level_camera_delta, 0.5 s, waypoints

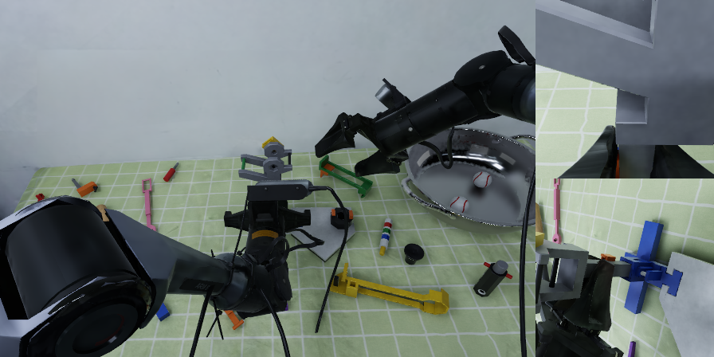R 104 377 420, -72 67 17, 69 68 22, 100. L -27 455 415, 3 27 96, 100 0 -3, 16. Camera 547, -5 70 71, 100 7 0

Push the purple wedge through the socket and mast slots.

R500500500500500500501 L500501500500500500512
